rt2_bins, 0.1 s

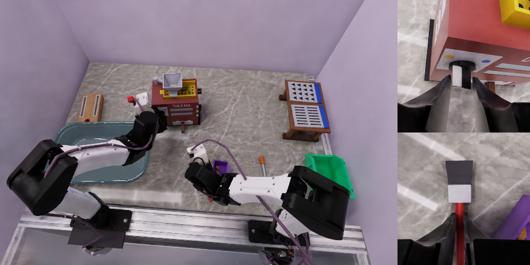R 181 -24 18, 62 35 -71, 50 -87 1, 10. L 373 144 110, 94 0 -35, 13 -93 34, 24. Camera -104 -37 849, 49 3 -87, 7 -100 1

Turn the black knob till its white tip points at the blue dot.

0 128 128 128 127 128 128 171 128 128 128 128 128 128 255
